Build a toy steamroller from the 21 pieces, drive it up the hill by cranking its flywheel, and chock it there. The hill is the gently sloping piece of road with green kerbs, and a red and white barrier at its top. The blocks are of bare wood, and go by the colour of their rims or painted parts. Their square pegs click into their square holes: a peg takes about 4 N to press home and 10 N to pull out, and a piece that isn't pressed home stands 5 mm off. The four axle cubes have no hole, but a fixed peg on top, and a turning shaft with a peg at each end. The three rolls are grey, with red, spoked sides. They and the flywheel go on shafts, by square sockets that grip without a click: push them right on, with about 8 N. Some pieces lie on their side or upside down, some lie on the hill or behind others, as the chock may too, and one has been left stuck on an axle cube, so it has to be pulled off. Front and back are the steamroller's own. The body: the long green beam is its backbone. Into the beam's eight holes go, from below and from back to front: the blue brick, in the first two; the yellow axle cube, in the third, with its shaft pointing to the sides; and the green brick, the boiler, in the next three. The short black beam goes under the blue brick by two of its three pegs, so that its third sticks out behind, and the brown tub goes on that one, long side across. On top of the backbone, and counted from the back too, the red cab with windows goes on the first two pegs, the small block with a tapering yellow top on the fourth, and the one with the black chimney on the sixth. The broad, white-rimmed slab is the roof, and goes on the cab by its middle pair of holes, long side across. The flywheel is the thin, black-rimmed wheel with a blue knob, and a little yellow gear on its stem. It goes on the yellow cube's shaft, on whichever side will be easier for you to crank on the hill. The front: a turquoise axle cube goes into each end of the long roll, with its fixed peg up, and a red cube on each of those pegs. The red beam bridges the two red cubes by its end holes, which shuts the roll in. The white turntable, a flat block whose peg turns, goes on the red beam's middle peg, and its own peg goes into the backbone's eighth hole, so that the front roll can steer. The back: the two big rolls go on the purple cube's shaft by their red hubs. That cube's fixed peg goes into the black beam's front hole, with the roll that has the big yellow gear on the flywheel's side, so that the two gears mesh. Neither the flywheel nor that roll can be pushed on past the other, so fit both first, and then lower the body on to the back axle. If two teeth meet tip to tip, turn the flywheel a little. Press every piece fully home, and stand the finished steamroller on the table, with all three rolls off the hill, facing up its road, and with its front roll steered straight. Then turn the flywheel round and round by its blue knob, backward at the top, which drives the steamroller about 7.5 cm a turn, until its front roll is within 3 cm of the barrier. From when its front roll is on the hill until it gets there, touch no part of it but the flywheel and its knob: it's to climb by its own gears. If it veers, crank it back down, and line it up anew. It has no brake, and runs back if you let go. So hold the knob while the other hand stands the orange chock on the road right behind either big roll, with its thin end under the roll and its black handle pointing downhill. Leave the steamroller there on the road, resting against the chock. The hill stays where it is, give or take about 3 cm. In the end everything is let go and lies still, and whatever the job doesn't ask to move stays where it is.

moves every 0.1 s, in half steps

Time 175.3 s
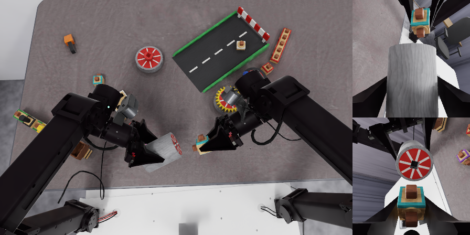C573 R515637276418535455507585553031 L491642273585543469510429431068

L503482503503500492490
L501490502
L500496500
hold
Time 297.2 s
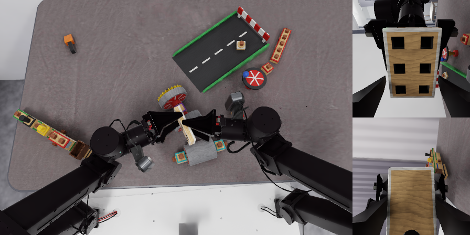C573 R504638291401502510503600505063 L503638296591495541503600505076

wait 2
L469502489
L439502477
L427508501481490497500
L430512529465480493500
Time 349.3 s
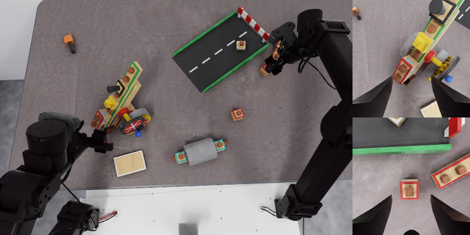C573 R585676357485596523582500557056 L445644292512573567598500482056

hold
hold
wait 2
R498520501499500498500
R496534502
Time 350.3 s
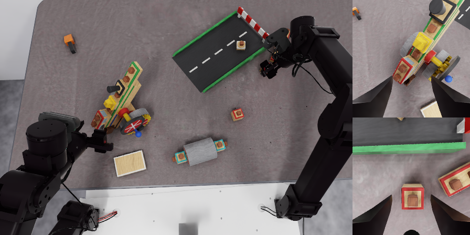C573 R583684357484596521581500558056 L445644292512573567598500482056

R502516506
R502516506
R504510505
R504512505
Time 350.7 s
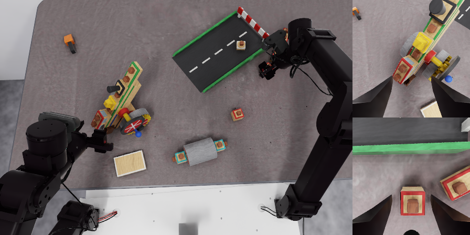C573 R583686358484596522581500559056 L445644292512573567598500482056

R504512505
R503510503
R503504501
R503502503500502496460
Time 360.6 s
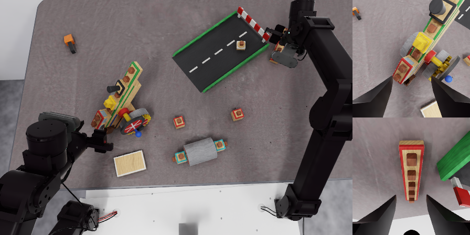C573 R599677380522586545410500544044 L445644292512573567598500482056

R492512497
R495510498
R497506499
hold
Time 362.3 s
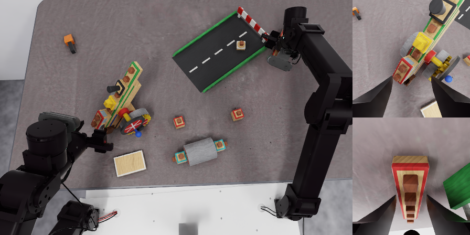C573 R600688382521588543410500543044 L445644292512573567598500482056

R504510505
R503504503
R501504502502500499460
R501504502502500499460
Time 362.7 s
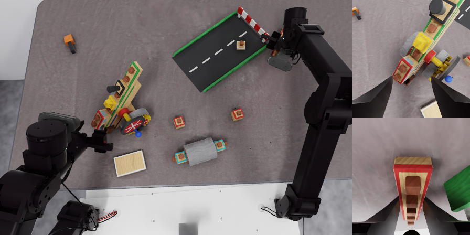C573 R600688383521587544409500542031 L445644292512573567598500482056

R501502502500500500470
R502502499500500500470
R502502499500500500470
hold
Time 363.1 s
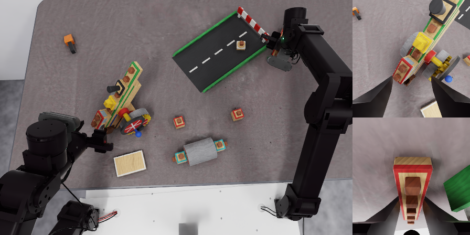C573 R600688383521587544409500542031 L445644292512573567598500482056

hold
hold
hold
R502472499 L500500500501500502536
R501440502 L500500500501500502536
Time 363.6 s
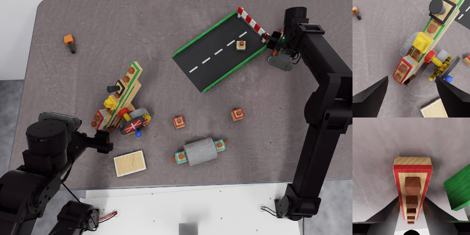C573 R600687383520588543410500543031 L445644292512573567598500482078

R475422482497510503490 L498500501501498502522
R449420460497520508490 L499500503500498500505
R427440437493528509490
R419458427493532509490
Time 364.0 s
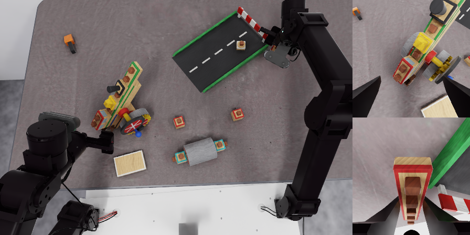C573 R591676375521590537415498553031 L445644292512573567598500483091

R428472417492536507490
R435474414493538505490
R445472412496540502490
R446474410498540501490
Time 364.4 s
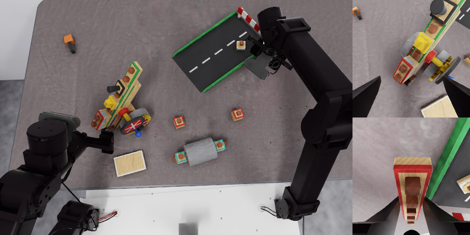C573 R577674358526593526428500570031 L445645292512573567599500483091

R450474404499540498490
R456472401501540497490
R464472400504540494490
R469472398505540491490
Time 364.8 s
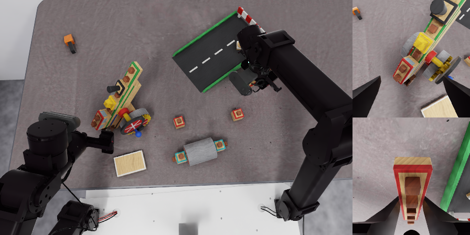C573 R569671339533593518446503584031 L445645292512573567599500483091

R479474396509540490490
R485474394511538489490
R495486407513534488490
R497502419514530488490
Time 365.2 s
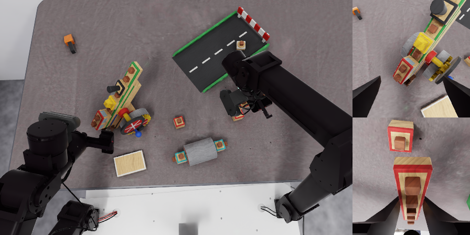C573 R566671320543589513465503594031 L445645292512573567599500483091

R502520456511520491490
R501528487507510497490
R502514506509504501490
R500502504
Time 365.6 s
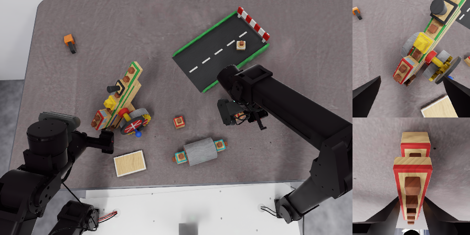C573 R566676316546588512471502596031 L445645292512573567599500483091

R500492504
R500488504
R500488504
R500488504
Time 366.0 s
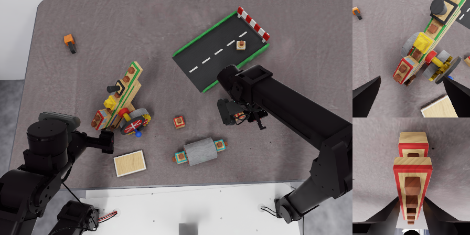C573 R566676316546588513471501596031 L445645292512573567599500483091

R501490502
R500492500
R499496498
hold
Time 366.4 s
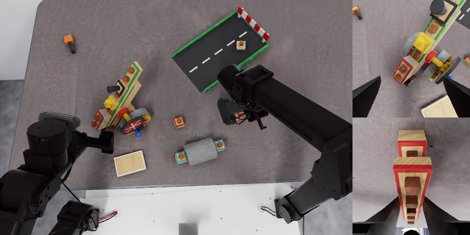C573 R566675316546587514471500596031 L445645292512573567599500483091

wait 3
R499506503499498498490
R499512503498496496490
R497512503
R497512503
R499510503
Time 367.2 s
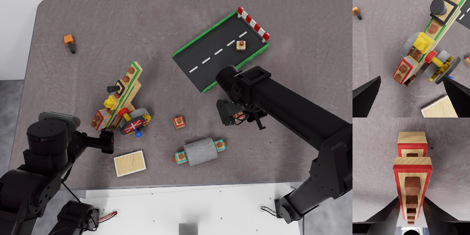C573 R566676316547587515470500596031 L445645292512573567599500483091

R499510503
R499510503
R499510503
R499512503
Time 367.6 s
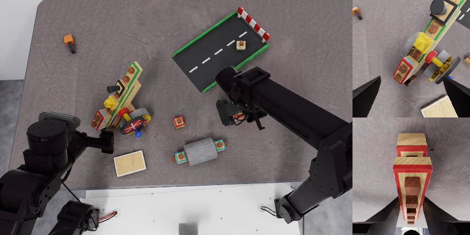C573 R566677317547587515470500596031 L445645292512573567599500483091

R501510502
R499508503
R501504502
R501504502
R499504503
R499504503
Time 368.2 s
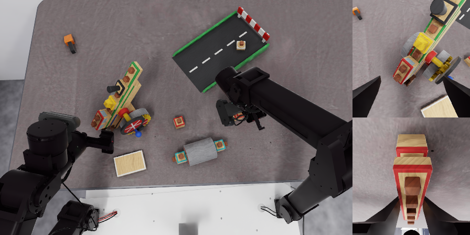C573 R566678317547587515470500595031 L445645292512573567599500483091

R501504502
hold
hold
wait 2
R497506499497500499490
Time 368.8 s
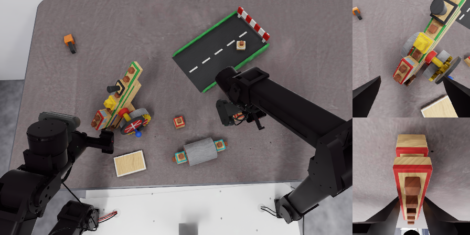C573 R566678317548587514470501595031 L445645292512573567599500483091

R498512496
R498516494
R498518494496500502490
R498516494
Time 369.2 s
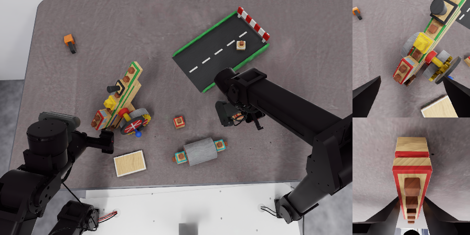C573 R566680317548586515470501595031 L445645292512573567599500483091

R497516493
R499514492
R499512492
R499510492
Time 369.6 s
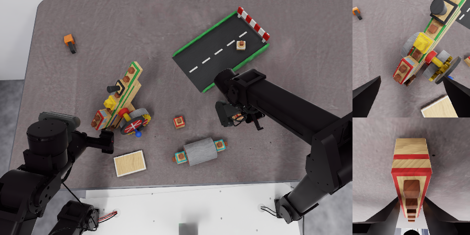C573 R566680317549586515469501595031 L445645292512573567599500483091

R498504494
R497498497498500501490
R497496497
R497494499
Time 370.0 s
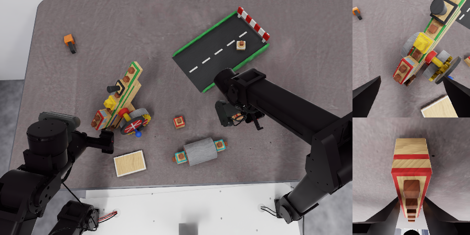C573 R566680317548586514470501595031 L445645292512573567599500483091

R499496498
R500500496
R500500496
R498500496
hold
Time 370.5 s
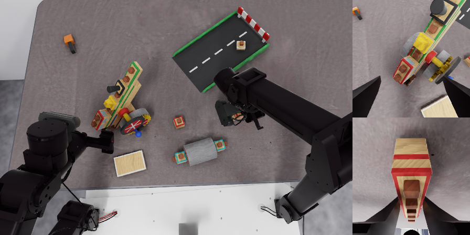C573 R566680317548586514470502595031 L445645292512573567599500483091

hold
hold
hold
hold
R498468501503502501490 L526488500496500500500
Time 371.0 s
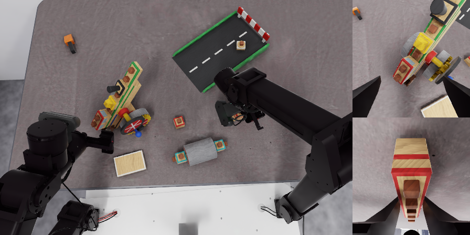C573 R566679317548587513470502595031 L446644293512573567598500483091

R498436501 L553474502488500498500
R488428498511524511490 L586480500487498499500
R478442494517544521490 L604496497486496502500
R470464490520560528490 L609520486491494504500
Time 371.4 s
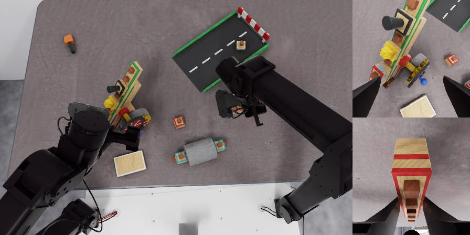C573 R563668317543590512486494599031 L464641293514578561598499480091

R468474491521566530490 L606534481497494503500
R467480492519570531490 L596550470503494501500
R465482495519570531490 L592558465508494499500
R465482495516572530490 L576568454511496500500
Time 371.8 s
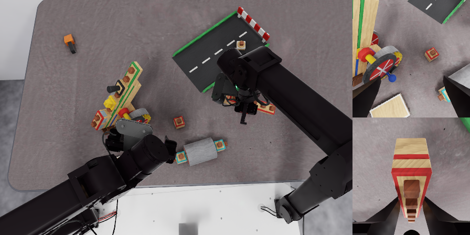C573 R557665316530595507529484594031 L484651286512578562598501479091

R464482495514574529490 L568574449514498498500
R462482496511574528490 L548574448514498497500
R462486496509574529490 L536568451515498494500
R462490496507574527490 L519554462512498493500
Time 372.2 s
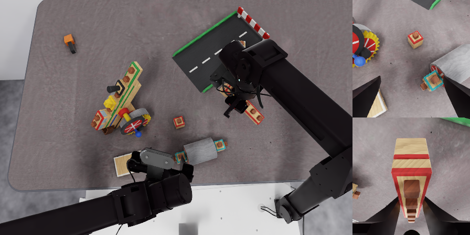C573 R551662315517598503565486575031 L493664276514574566597502477091

R462490498504576526490 L510542470510500494500
R461490499502576525490 L502520488507498497500
R459494499499576524490 L499506498
R460498501495576524490 L495500504
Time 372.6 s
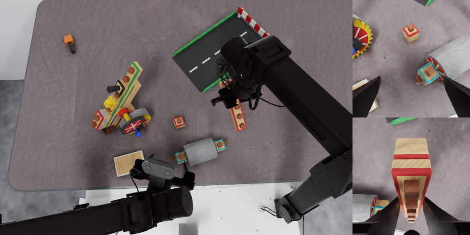C573 R543660314501600497595500532031 L495670272517571569597499477091

R460500501492576523490 L494500502
R458502504492576523490 L494500502
R457504507489574522490 L494500502
R457506507487574520490 L494500500
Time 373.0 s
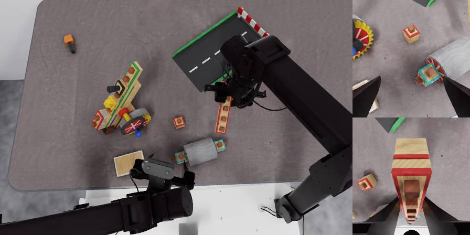C573 R536661313485599492598514486031 L495669273516570569597500477091

R459508506484574519490 L496502500
R459512506480574519490
R460512508478572520490
R462512507475572519490
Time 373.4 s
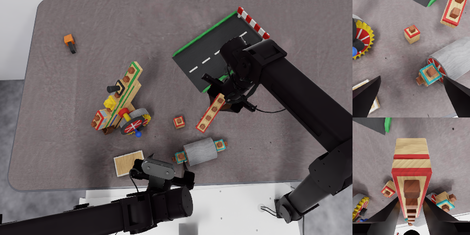C573 R529663312470595488580518443031 L494669273516570570597500477091

R461510505473570518490
R461510505470568516490
R461510505466568516490
R468522506467560514490
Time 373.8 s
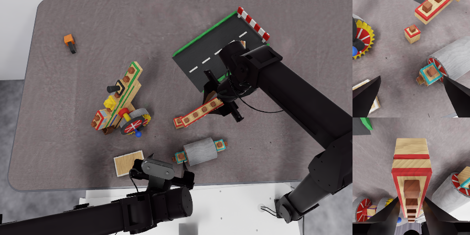C573 R523666311455588484549509413031 L494670273516570570597501477091

R472532505470552512490
R483542507483532507490
R490546508495516504490
R496530510
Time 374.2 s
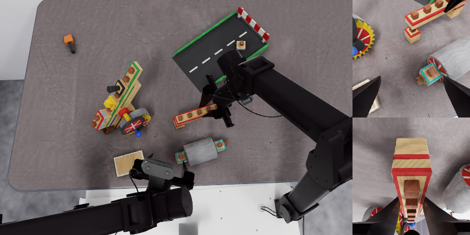C573 R521674310450585483532499405031 L494670273516570570597501477091

R497510508
R497498508
R498498505
R498498505
R498498505
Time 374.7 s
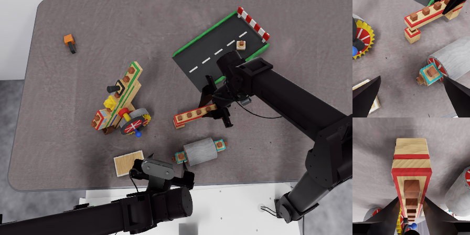C573 R520675311449585484531500405031 L494670273516570570597501477091

R500498504
hold
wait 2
R498504501
R496510502498498501490
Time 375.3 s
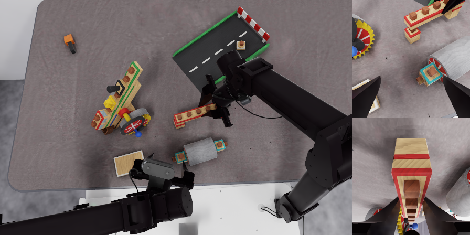C573 R520675312449585484531501405031 L494670273516570570597501477091

R496514500
R497514497
R498512496
R499510498
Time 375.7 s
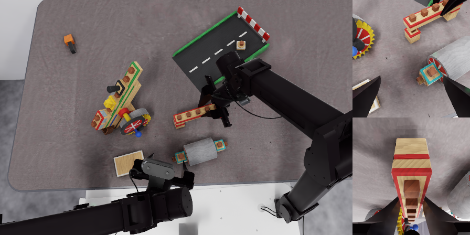C573 R520676312449584484531501405031 L494670273516570570597501477091

R499510498
R499512498
R499512498
R499508498
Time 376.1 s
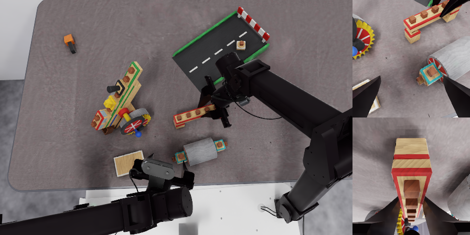C573 R520677312449584484531501405031 L494670273516570570597501477091

R499506498
R499506498
R499506498
R499506498
R501504497
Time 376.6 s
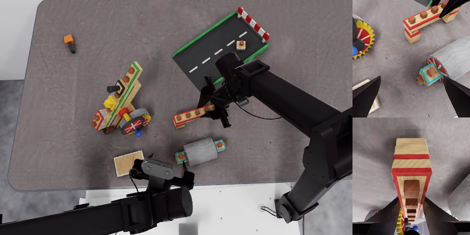C573 R519677311448584483531500405031 L494670273516570570597501477091

R502504499
R502504499
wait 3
R504502498
R506502500
R506502500
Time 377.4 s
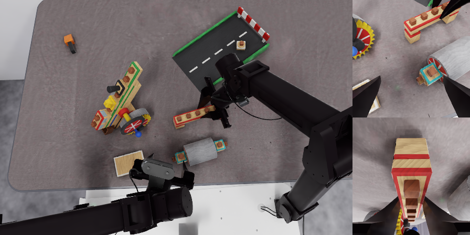C573 R520678311449584483532500405031 L494670273516570570597501477091

R504498500
R502496499
R503496501
R503496501
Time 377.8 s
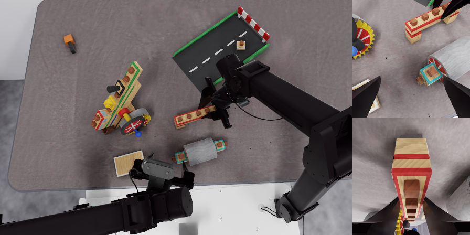C573 R520679311449584483532500405031 L494670273516570570597501477091

R500496500
R498496501
R496496502
R496496502
R498496501
R498496501
R498496501
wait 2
R503506501501502497490
R508514499500502496490
R512520497499502492490
R516526498500502489490
